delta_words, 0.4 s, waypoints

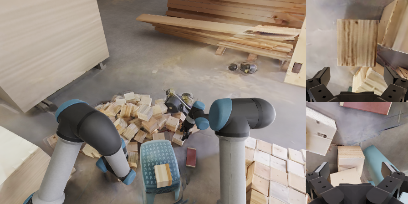R 195 1021 661, -32 93 -18, -2 -20 -98, 85. L -220 1099 477, 0 100 0, -50 0 87, 85. Camera 1226, -2 71 71, 100 2 0

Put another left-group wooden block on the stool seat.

R open 1 L left 6 down 63 near 4 cw 2 open 1
